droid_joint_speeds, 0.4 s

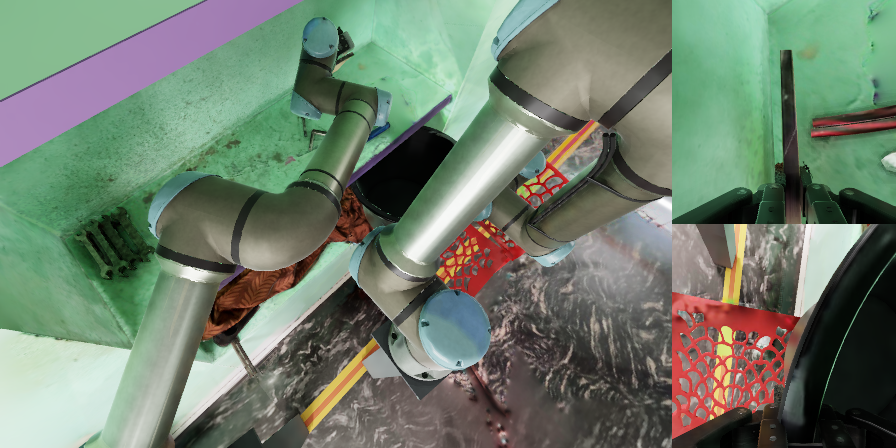R joints 4 -63 140 -166 -78 -10, 214 -584 -108, 21 6 -98, 95 24 22, 18. L joints 35 -20 33 -140 -77 -136, 745 -488 75, 52 -35 -78, -84 -4 -55, 13. Camera 49 -32 745, 35 -26 -90, -59 -81 0

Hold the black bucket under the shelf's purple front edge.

[0.00, 0.00, 0.00, 0.00, 0.00, 0.00, 1.00, 0.00, 0.03, 0.02, -0.05, 0.00, 0.00, 1.00]
